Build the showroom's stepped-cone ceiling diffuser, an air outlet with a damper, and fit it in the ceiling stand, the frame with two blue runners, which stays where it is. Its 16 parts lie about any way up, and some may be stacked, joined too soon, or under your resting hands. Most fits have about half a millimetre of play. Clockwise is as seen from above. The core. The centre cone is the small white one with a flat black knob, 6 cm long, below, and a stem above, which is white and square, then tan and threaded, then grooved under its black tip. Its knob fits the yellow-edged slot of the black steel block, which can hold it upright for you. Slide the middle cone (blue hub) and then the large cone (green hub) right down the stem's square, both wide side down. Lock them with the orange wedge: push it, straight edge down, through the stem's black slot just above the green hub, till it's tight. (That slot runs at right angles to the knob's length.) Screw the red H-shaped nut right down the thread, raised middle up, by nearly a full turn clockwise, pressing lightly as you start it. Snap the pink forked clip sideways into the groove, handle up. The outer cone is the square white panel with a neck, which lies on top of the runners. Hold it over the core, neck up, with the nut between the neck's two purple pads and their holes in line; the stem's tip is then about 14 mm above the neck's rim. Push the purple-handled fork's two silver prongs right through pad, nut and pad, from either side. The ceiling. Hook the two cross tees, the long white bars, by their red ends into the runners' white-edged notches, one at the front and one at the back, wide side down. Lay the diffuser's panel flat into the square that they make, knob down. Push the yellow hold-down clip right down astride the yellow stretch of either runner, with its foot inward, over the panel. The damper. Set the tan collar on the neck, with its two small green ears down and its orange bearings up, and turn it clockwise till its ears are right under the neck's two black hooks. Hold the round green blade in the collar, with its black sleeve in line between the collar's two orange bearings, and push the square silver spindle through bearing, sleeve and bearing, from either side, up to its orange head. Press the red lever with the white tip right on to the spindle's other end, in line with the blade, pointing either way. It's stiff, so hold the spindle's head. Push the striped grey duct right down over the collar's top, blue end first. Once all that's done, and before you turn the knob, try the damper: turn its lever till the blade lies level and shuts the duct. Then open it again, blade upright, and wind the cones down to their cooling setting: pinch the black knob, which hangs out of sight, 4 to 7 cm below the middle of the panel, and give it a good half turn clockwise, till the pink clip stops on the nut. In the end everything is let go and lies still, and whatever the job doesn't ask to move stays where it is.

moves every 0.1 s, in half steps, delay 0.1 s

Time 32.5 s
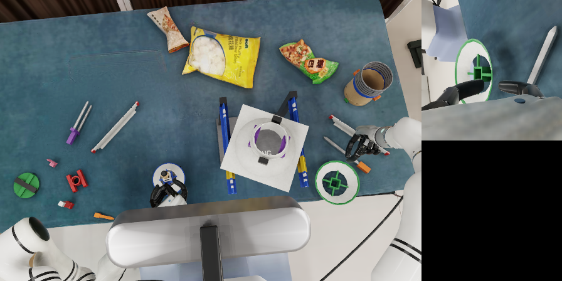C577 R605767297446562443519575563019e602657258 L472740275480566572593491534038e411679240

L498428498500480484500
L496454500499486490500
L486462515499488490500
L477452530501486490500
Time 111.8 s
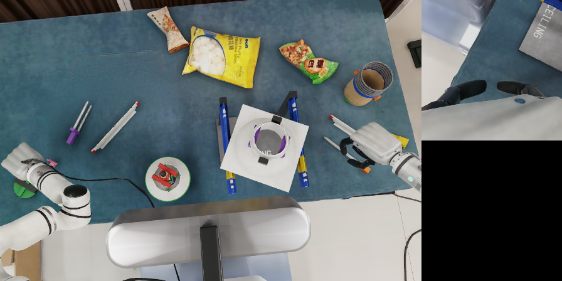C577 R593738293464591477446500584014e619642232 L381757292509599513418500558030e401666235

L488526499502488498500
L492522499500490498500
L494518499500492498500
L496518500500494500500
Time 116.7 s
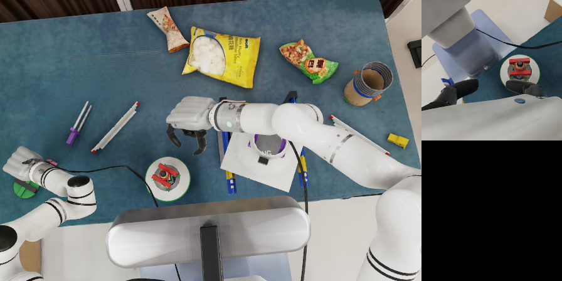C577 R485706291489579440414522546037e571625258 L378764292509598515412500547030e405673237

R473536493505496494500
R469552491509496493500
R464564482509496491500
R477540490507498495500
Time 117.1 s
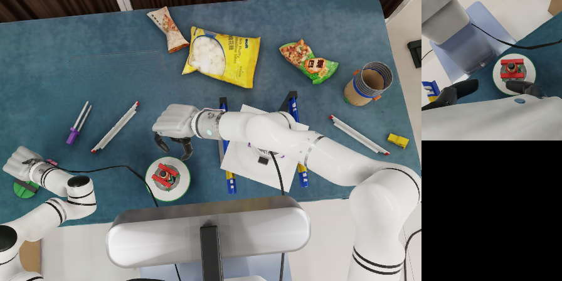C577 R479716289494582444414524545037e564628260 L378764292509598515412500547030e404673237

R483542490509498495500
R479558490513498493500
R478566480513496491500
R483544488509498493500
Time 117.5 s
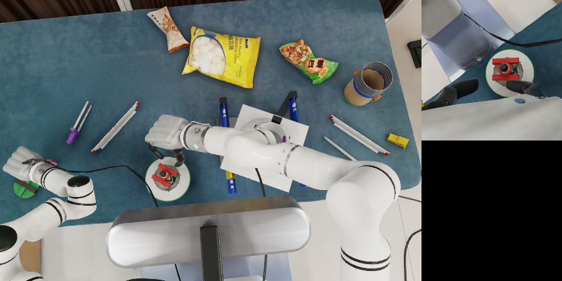C577 R475726287499587450414525545037e557631261 L378764292509598515412500547030e404673237

R487536493509498495500
R486534495509498495500
R489534489507498495500
R491526493504500496500
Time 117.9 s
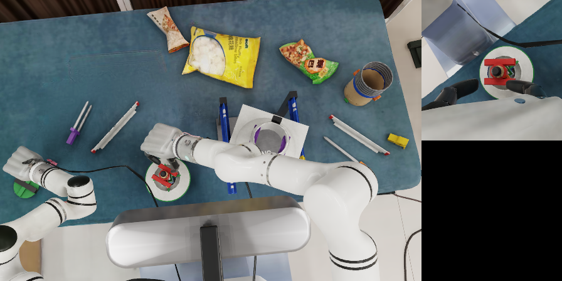C577 R472734285503589455415526546037e550633261 L378764292509598515412500547030e404673237

R494522495504500496500
R494518495
R495516493502498498500
R496514496
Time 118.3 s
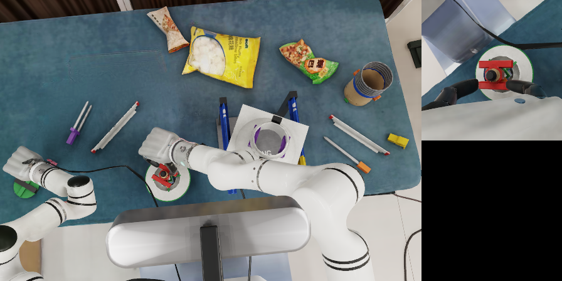C577 R471737284504590456415526546037e546634261 L378764292509598515412500547030e404673237

R494514497504500498500
R494512499
R496510496
R500506498
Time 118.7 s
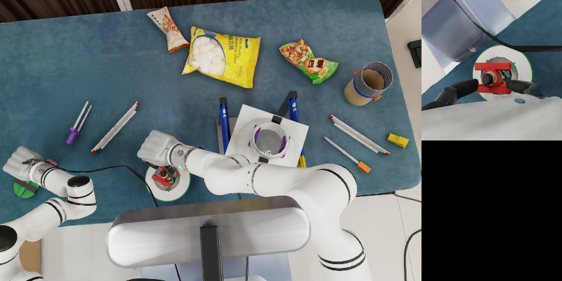C577 R470739284505591458415526546037e545635261 L378764292509598515412500547030e404673237

hold
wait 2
R500508496
R501512494
R501514492
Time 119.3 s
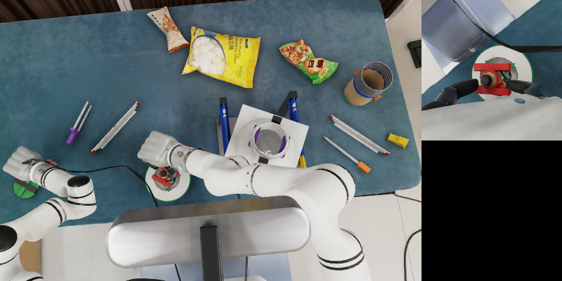C577 R470741283505591458415526546037e544636261 L378764292509598515412500547030e404673237

R500508496
R500508496
R500510496
R501510494
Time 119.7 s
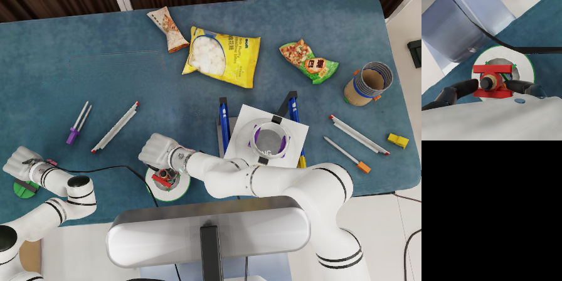C577 R471743282505591458415526546037e544637262 L378764292509598515412500547030e404673237

R500506496500500498491
R498504498502500500491
R498502500502500500466
R500500500500500500469
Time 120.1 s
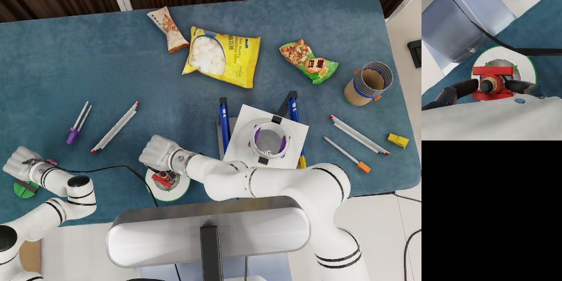C577 R471744282505591458415526547028e543638261 L378764292509598515412500547030e404673237

R500500500500500500479
R500500500500500500479
R500498500500500500479
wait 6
R498500500500516500490
R498500500500532500490
R498502502502536500490
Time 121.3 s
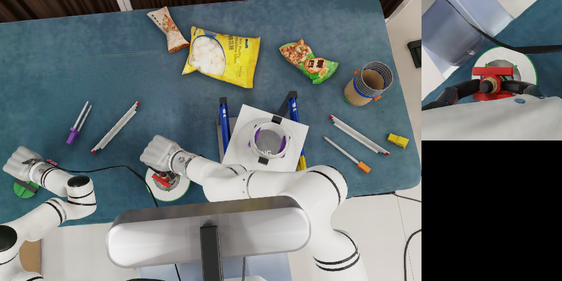C577 R471744281500590457421526556028e539636258 L378764292509598515412500547030e404673237

R500502502502536500490
R500502502502536498490
R500502502500536498490
R500502500500536500490
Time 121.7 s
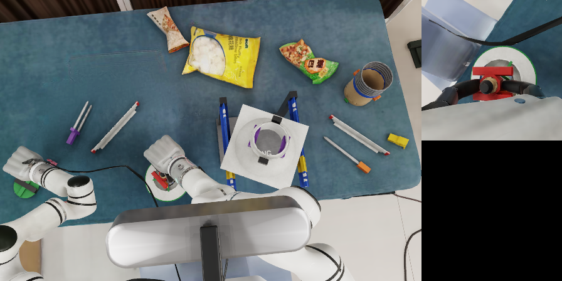C577 R470744282489590459439527575028e527632248 L378764292509598515412500547030e404673237

R502502500502538500490
R502502500502538498490
R500502500500538500490
R498502500500536500490
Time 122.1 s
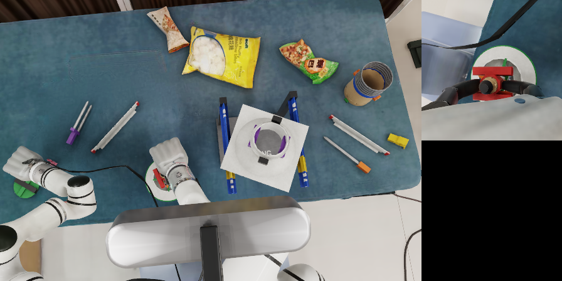C577 R471744282478591464462526589028e516632236 L378764292509598515412500547030e404673237

R498502500500536500490
R498502498500540502490
R500502500500540502490
R498502500500540502490
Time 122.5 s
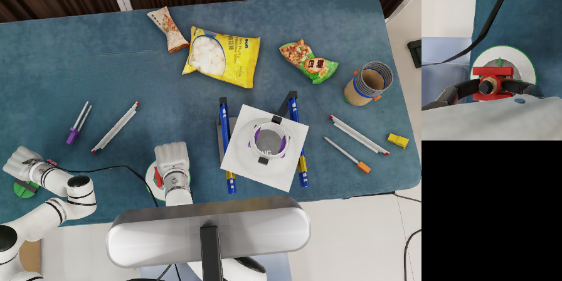C577 R471744282470591471486526596028e511635228 L378764292509598515412500547030e404673237

R500502500500540502490
R504502500498540500490
R502502500498540500490
R502504500500540500490
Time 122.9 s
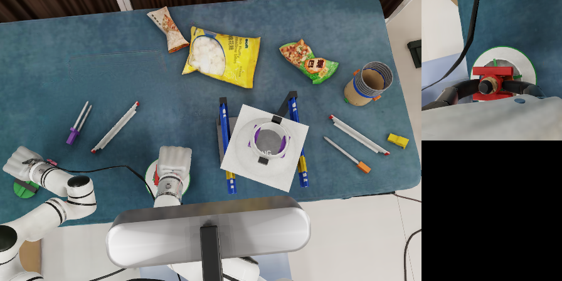C577 R470744282463591480513526596028e509640229 L378764292509598515412500547030e404673237

R502504498500538500490
R502504498500538500490
R502504498500538500490
R502504500500522500490
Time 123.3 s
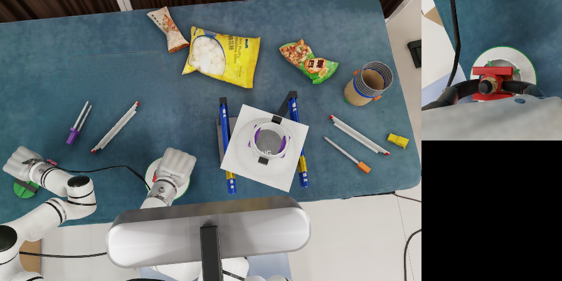C577 R471745282459591491538526589028e506648229 L378764292509598515412500547030e404673237

R502504500498508500490
hold
hold
hold
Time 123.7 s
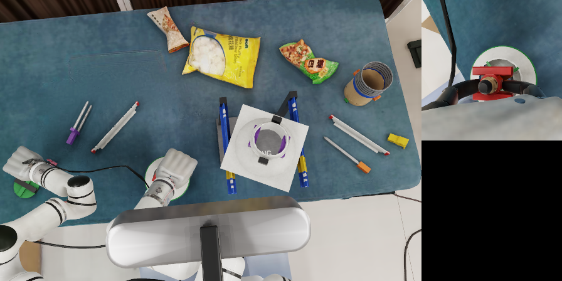C577 R471745282459591492541526587028e506651229 L378764292509598515412500547030e404673237

hold
R500502500500500500514
R500500498500500500506
R500500498500500500505
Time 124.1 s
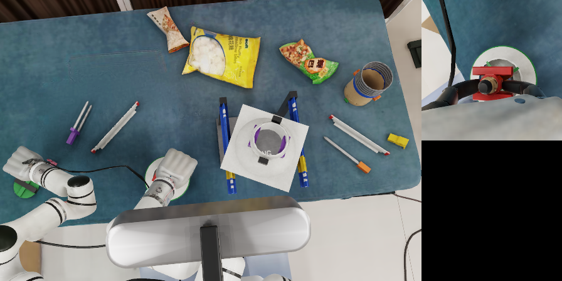C577 R471745282459591492541526587028e506651230 L378764292509598515412500547030e404673237

hold
hold
hold
R502498500500500500517
R502496500500500500517
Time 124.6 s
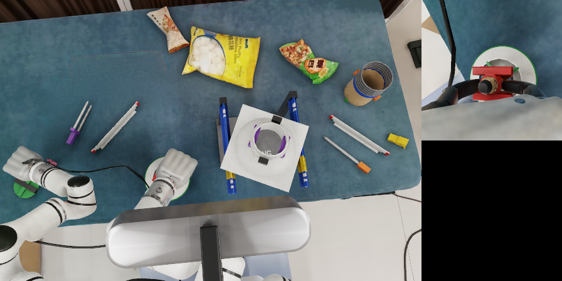C577 R471745282459591492541526587031e506651230 L378764292509598515412500547030e404673237

R500496500500500500510
R498498502500498500505
hold
hold
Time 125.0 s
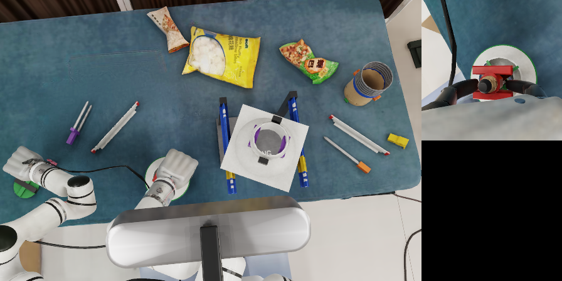C577 R471745282459591492541527587037e506650230 L378764292509598515412500547030e405674237

hold
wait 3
R518476504502504502540 L500510500500498502513
R534450505504508502540 L500518502500498502513
R526452505504506502536 L504516502500500500506
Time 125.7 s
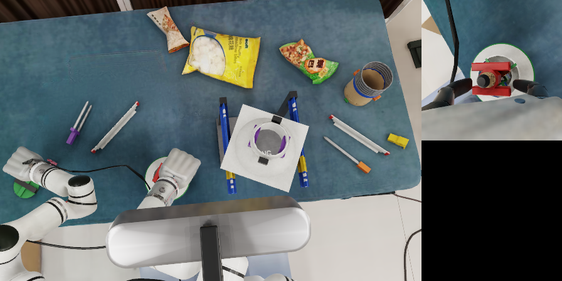C577 R475740282458590494543526586071e508645230 L377766292507599515411500546033e405675237

R528454503502508504522 L506520505
R540450502501512506511 L503530506
R542444506503512506500 L505536507
R542446504503512506500 L507532507
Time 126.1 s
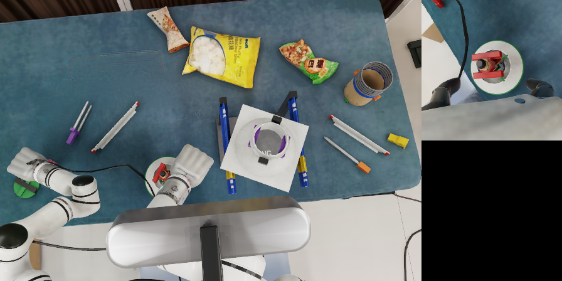C577 R482730283454589499549526583089e513633231 L378771293508599515411500546033e408679238

R544444504503514506500 L507528507
R544446504503512506500 L506526505
R544446502503512506500 L506522505
R544446502503514506500 L506518505
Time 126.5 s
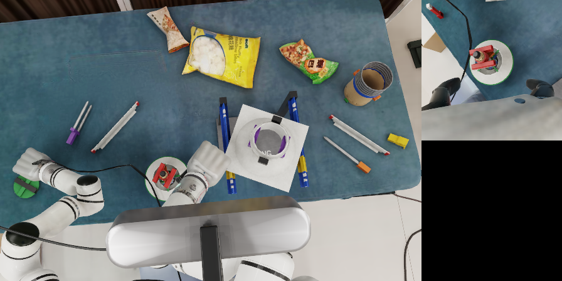C577 R491719284450587505555527579090e521623232 L378776293508599515411500546033e410683238

R544446504503514506500 L506516505
R544446502503514506500 L504512504500502500478
R546446503503514506500 L504508504500502500478
R546448503503514506500 L504506504500500500490
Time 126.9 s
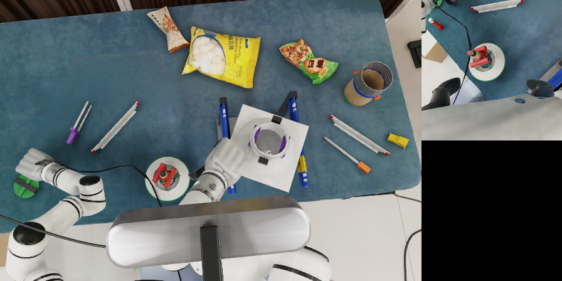C577 R501708285447584512561527574090e531614231 L379778294508599515411500546016e412686238

R548448505503514506500 L502504502500500500488
R550448505504516504500 L502502502500500500486
R550452505504516504500 L502500502500500500494
R556462505508512503500 L504500500500502498494
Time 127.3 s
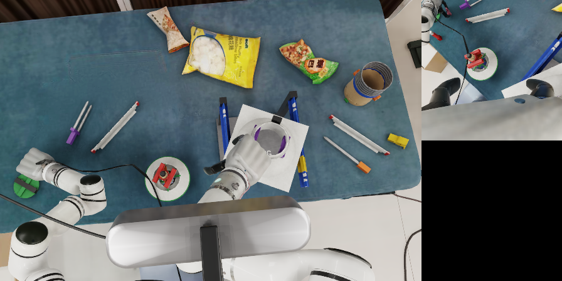C577 R510698286446581520567528569090e540608230 L378779294507599515411499546012e413686238

R563468508512512499500 L504500500500502498494
R563470508512510497500
R563482510517508496500 L498484500
R567494513519506492500 L498470500
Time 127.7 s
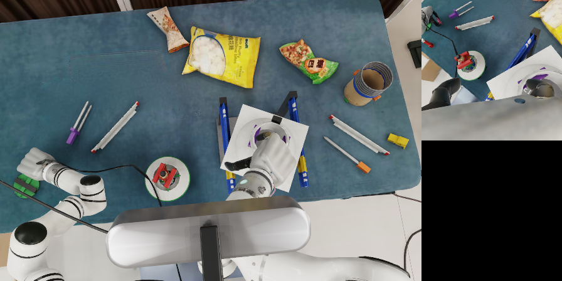C577 R525693288449579534573519565090e547605228 L380777294509598515412501547012e411684238

R559500510517504490500 L494464501
R535498508511502495500 L496476502
R530502505509500495500 L498480502
R529506507511500495500 L500480502
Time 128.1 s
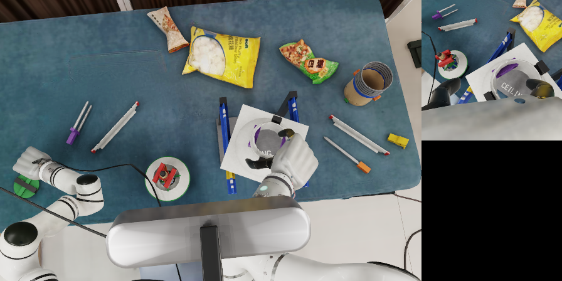C577 R533693290453578541575511565090e548604227 L379773294509599515412501547012e409681238

R528508505509500493500 L498478504
R520506504509500495500 L498482502
R516504504507500495500 L500484502
R514504503504500496500 L500488502
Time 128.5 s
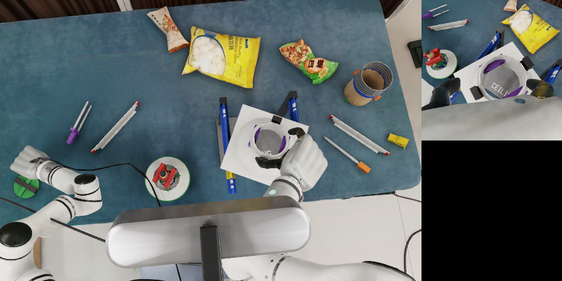C577 R538694291456577546576505565090e547605227 L379770294508598515412500547012e408679238

R514502503504500496500 L500488504
R514504501504500496500 L500490502
R514504503 L500488502
R512504503504500496500 L500490502
